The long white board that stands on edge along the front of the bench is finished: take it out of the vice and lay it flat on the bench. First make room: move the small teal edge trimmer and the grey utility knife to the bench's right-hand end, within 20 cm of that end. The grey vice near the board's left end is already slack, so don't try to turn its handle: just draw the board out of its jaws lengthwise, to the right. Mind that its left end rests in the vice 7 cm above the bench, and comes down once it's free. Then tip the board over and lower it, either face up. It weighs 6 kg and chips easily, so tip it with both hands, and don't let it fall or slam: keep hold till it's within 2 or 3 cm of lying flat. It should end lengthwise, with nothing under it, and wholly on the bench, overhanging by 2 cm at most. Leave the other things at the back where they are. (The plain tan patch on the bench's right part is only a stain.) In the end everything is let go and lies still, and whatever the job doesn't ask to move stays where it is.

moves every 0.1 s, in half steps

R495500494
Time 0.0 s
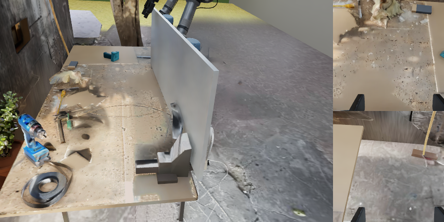C532 R420603907454588488477501597088 L471605692455589491479499598087

R483500476498504496500
R463502448494508491500
R446504417491512489500
R430510387489514485500
R420520358488518482500
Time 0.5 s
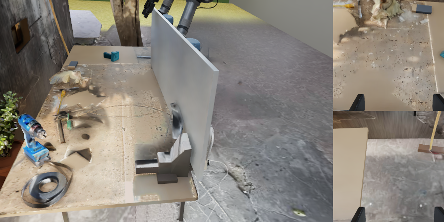C532 R409605891460591487486508599088 L471605692455589491479499598087

R415534330489522478500
R416552307490526476500
R421570286493528475500
R432590269494530474500
R448610258496530473500
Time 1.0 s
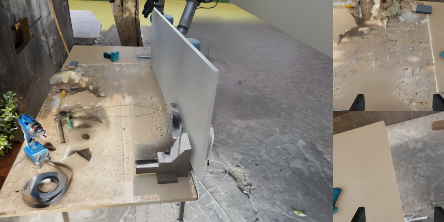C532 R392620845476596487510515598088 L471605692455589491479499598087

R465630253498532474500
R485648257501532477500
R505660266503532478500
R524666281505530479500
R538666303508528481500
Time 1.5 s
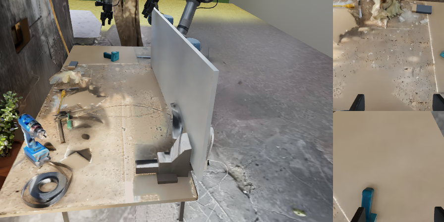C532 R391655792492599494536509593088 L471605692455589491479499598087

R547660329509526484500
R550646357508522488500
R548624387507518490500
R538594419505514493500
R524558451503510495500
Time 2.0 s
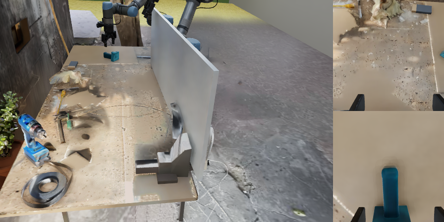C532 R401683765500600500550500586088 L471605692455589491479499598087

R510526478
R503506492
hold
hold
hold
R502512497500498500476
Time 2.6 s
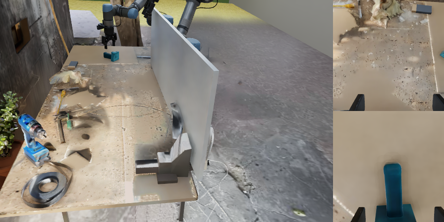C532 R402685763500600500552500586087 L471605692455589491479499598087

R503524495500498500476
R505534493500496500477
R505528496500498500494
R505528496
R504530498
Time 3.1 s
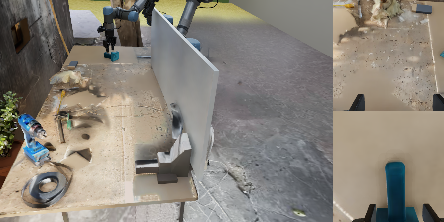C532 R403691762500600500550500586063 L471605692455589491479499598087

R505536496500498500500
R504528498
R505528496500496500500
R505530496
R505536496
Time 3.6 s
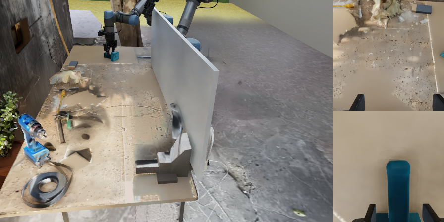C532 R403697761500600500549500587063 L471605692455589491479499598087

R504530498500498500500
R503522499
R503516499
R503512499
R503512499
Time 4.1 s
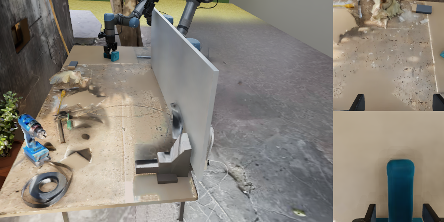C532 R404701760500600500548501588063 L471605692455589491479499598087

R503508499501500498460
R502506501501500498460
R500502500501500498460
R498500499500500500460
R498500499500500500469
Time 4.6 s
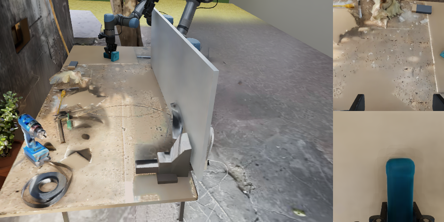C532 R404702760501600500548500588032 L471605692455589491479499598087

R500500500500500500469
R500500500500500500469
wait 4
R500466500
R500434500
R510412517
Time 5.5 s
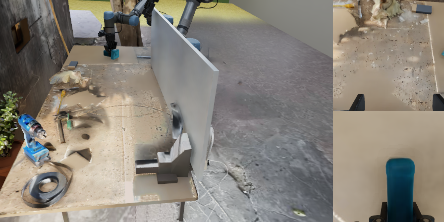C532 R404696761501600500548499588032 L471605692455589491479499598087

R521414534
R520448531
R511476512
hold
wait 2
R507500505500498500490
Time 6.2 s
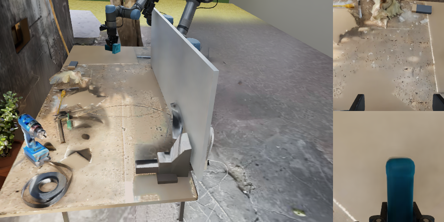C532 R407687765501600500548500588032 L471605692455589491479499598087

R518498517500494500490
R533494537499486502490
R549492556499480502490
R565494576499474502490
R576498594500470500490
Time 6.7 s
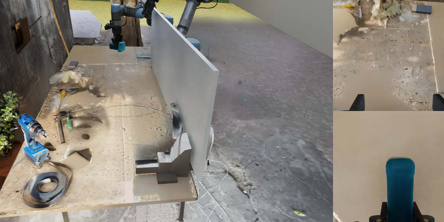C532 R417687776500600500536500593032 L471605692455589491479499598087

R584504611500468500490
R589508624500466500490
R591514633500464500490
R592518638500464500490
R588524638500464500490
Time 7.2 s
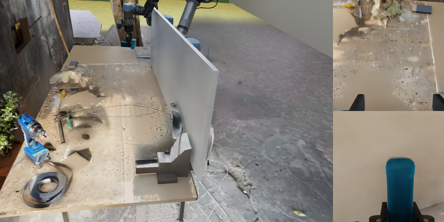C532 R437690806500600501509499600032 L471605692455589491479499598087

R581526633500468500490
R569528622500472500490
R557526604497476501490
R542522580497482501490
R527514550500488500490
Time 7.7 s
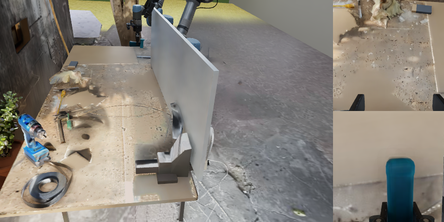C532 R451696830500600500489500599032 L471605692455589491479499598087

R511504520
R502500504
hold
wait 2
R500510500
R500524500
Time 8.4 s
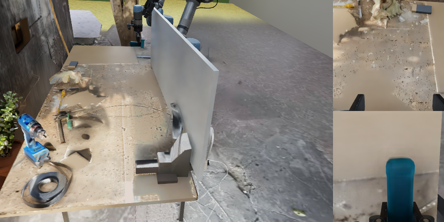C532 R452697831500600500488500599032 L471605692455589491479499598087

R500528500
R500524500
R502516501
R501514503
R501510503
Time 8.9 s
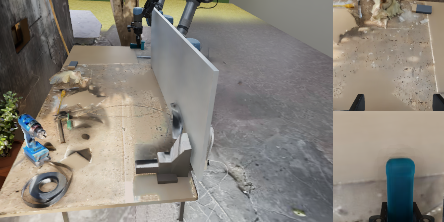C532 R452701831500600500488500599032 L471605692455589491479499598087

R501508503500500500527
R501504503500500500527
R501502503500500500527
R499502502500500500519
R499502502500500500506
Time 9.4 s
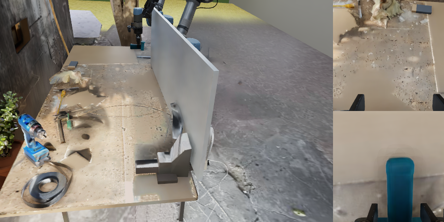C532 R452702831500600500488500599059 L471605692455589491479499598087

hold
hold
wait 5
R500462500
R500422500
R508396474
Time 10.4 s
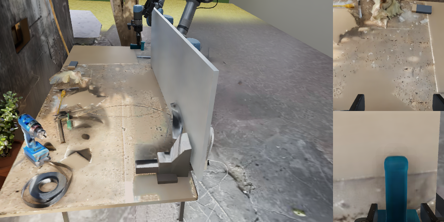C532 R452694832500600501488499599059 L471605692455589491479499598087

R517404451
R516442455
R506474477
R499496497
R499496497
R499496497
R499496497
R499496497
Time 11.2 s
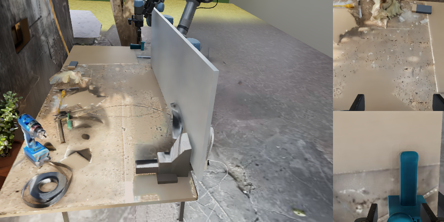C532 R454685826500600500488500599059 L471605692455589491479499598087

hold
hold
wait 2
R508500471500502500500
R532498401500508500500
R569500317500514500500
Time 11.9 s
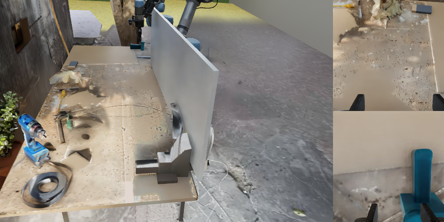C532 R458684815500600500491500600059 L471605692455589491479499598087

R607508270501518498500
R620518282501518498500
R598520349501514498500
R550514430500506500500
R513506485
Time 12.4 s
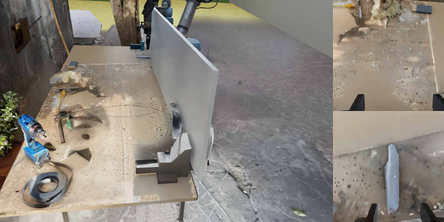C532 R477686780500600500501500600059 L471605692455589491479499598087

hold
hold
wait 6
R498514499
R497524498
R494532498
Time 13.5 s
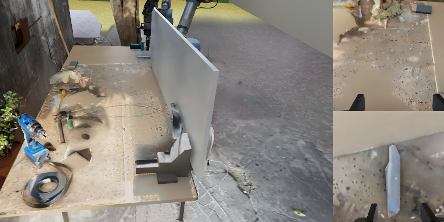C532 R476689779500600500500500600059 L471605692455589491479499598087

R494530498
R494530498
R495530497
R493532495
R495530497
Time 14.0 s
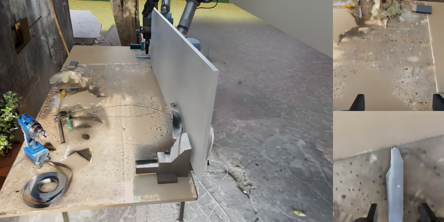C532 R475696779500600500500500600059 L471605692455589491479499598087

R494530498
R494530498
R492532497
R495530497
R497524498
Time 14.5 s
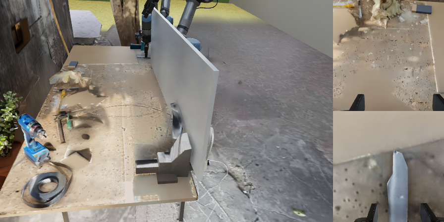C532 R474702778500600500500500600059 L471605692455589491479499598087

R498518499
R498510499
R498508499
R498504499500500500460
R498502499500500500460
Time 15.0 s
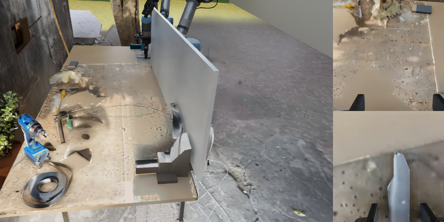C532 R473705778500600500500500600049 L471605692455589491479499598087

R500498500500500500460
R500498500500500500460
R500498500500500500474
R500498500500500500474
R500498500500500500474
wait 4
R501472498
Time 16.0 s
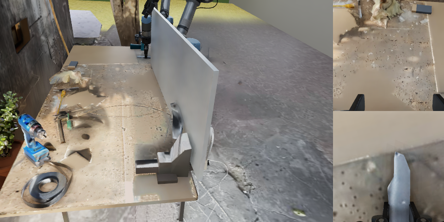C532 R473705778500600500500500600027 L471605692455589491479499598087

R501444498
R485426504
R469430513
R472456512
R489478502
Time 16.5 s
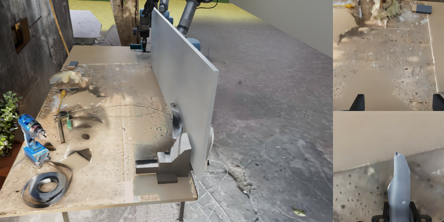C532 R469693780500600500500500600027 L471605692455589491479499598087

R499496497
R501496498
R501496498
R501496498
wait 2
R487500501
R450502509500498500490
R394506524500494500490
R343514545502492501490
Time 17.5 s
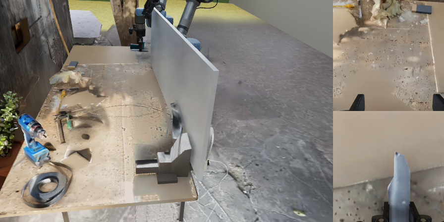C532 R457693783500600500498500600027 L471605692455589491479499598087

R308518567502492501490
R288520590502492501490
R282520613500492500490
R291522628501490498490
R312522636501492498490
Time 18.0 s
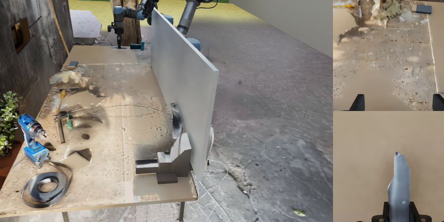C532 R411696806500600500491500600027 L471605692455589491479499598087

R343520630501492498490
R381516610
R427510571500496500490
R469506532
R493504510
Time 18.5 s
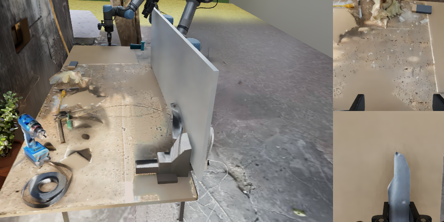C532 R390699824500600500488500599027 L471605692455589491479499598087

R499504502
R499504502
R501504503
R501504503
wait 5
R500512500
R500524500
R500528500
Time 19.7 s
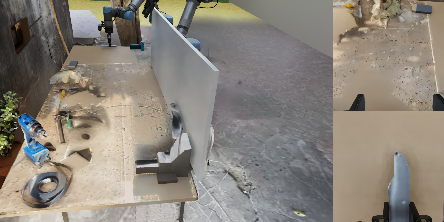C532 R390702824500600500488500599027 L471605692455589491479499598087

R500520500
R500514500
R500510500
R500508500
R500504500500500500532
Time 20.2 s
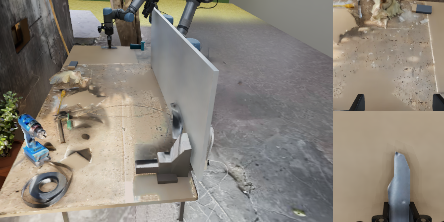C532 R390704824500600500488500599027 L471605692455589491479499598087

R500502500500500500532
R500500500500500500532
R500500500500500500523
R500500500500500500509
hold
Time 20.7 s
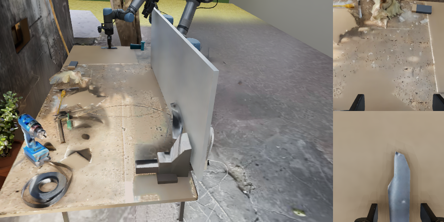C532 R390705824500600500488500599059 L471605692455589491479499598087

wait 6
R500472500 L500468500
R500444500 L500434500
R498420499 L500408500
R497418498 L500410500
R512424486 L495416479
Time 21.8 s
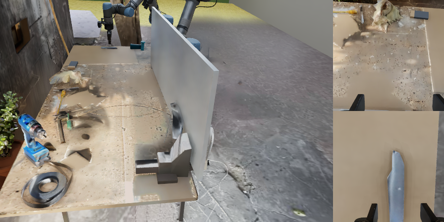C532 R391692824500600501488499599059 L471589692454589491479499598087

R526428476 L489424459
R537432467 L486428442
R535432466 L486428442
R523456477 L492454463
R509478487 L496480485
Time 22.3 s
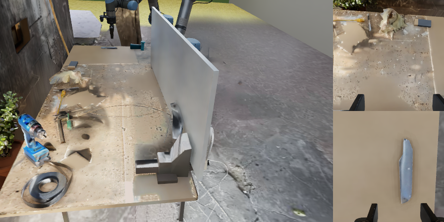C532 R397680819500600501488499599059 L469575682455589491479499598087

R499494497
R499494497
R499496497
R499496497
R499496497
R499496497
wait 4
L500498483500496500500
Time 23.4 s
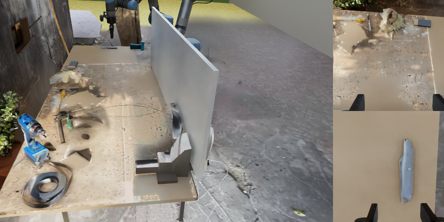C532 R397680819500600500488500599059 L468574682455589491479499598087

L496488432498484499500
L493474357494466498500
L496464279489448498500
L512460217487432501500
L533464169483420503500
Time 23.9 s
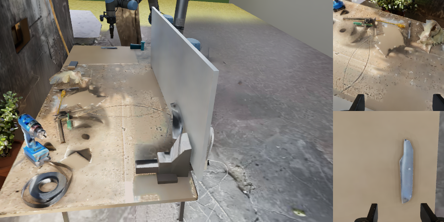C532 R397680818500600500488500599059 L469568639462587470446505584087

L531478278489446502500
L551486263488442504500
L582490221485432507500
L575494253485440507500
L594504267484442509500
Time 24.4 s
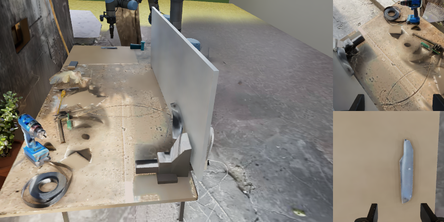C532 R397680818500600500488500599059 L482565582479582446413509548087

L625512251480434511500
L611512281483442510500
L616520313484446509500
L630526320482446512500
L669534286477434513500
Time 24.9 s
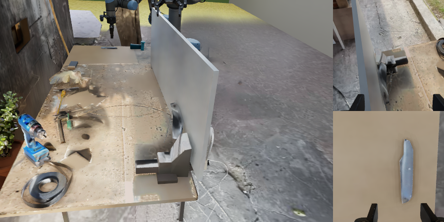C532 R397680818500600500488500599059 L511569532502571430400505501087

L636534348480452511500
L587522409488470507500
L542512461495488504500
L512502489
hold
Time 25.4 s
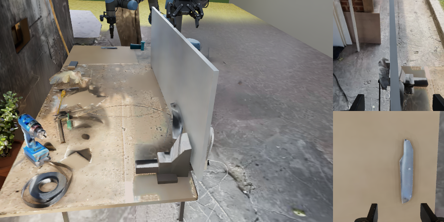C532 R397680818500600500488500599059 L526573516512567426401500484087

hold
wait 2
R505492489497494501500
R520468460492482504500
R544430418484464509500
R571392379475446515500
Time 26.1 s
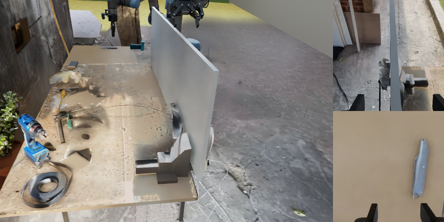C532 R402672809497600494473505596059 L526573516512567426401500484087

R602360352470430518500
R634336340464418524500
R663314340462410527500
R687300354458404529500
R704294376457404531500
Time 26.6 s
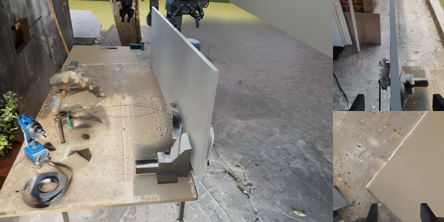C532 R437632774493592461417517554059 L526573516512567426401500484087

R711296404457408531500
R705306434457416531500
R688324459461426529500
R659352480466438525500
R623386494475454519500
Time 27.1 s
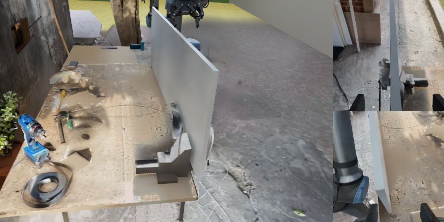C532 R479592762507575434400503493059 L526573516512567426401500484087

R575430500482472512500
R533470501492488504500
R507494500
R500504500
hold
